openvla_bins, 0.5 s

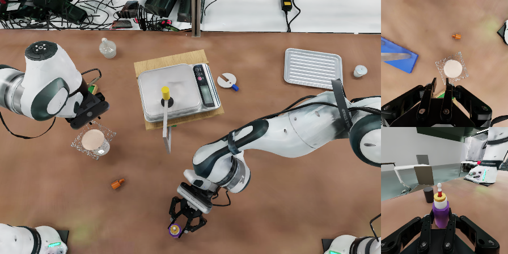R -49 349 914, -55 83 6, -79 -54 27, 41. L -333 -29 924, 1 41 91, -76 59 -26, 30. Camera 1023, -1 -42 -91

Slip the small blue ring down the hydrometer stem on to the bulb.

128 128 128 128 128 128 0 104 102 156 128 117 103 85
